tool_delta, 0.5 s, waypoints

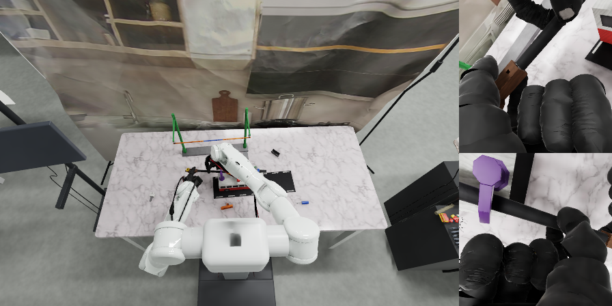R -155 1245 651, -55 64 -54, -9 -69 -72, 10, tips 9 -152 192, -3 -157 182, -12 -132 120, 20 -127 119, 24 -145 107. L -225 1243 656, 6 -5 100, 1 100 5, 25, tips -13 140 208, -6 167 193, -15 134 118, 3 130 110, 11 131 104. Camera 1382, -2 85 52, 100 2 0

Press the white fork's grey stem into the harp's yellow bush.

R500500500500500500490t500500500i500500500r500500500 L497502498499499501503t501501500i500500500r500500500
